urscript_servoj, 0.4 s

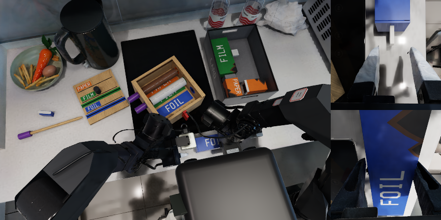R joints 37 106 -49 21 -11 130, 224 -170 34, 0 0 -100, -100 5 0, 46. L joints -49 117 -55 -13 -17 43, 230 -39 51, -4 -65 -76, -100 6 1, 32. Camera 162 40 743, 29 -7 -96, -24 -97 0
servoj([0.6533, 1.8437, -0.8562, 0.3717, -0.1888, 2.2670]) # right
rq_move(139) # right
servoj([-0.8593, 2.0361, -0.9539, -0.2266, -0.3030, 0.7584]) # left
rq_move(174) # left

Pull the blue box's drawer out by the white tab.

rq_move(255) # right
servoj([-0.8771, 2.0969, -0.9584, -0.2889, -0.2839, 0.7381]) # left
rq_move(175) # left
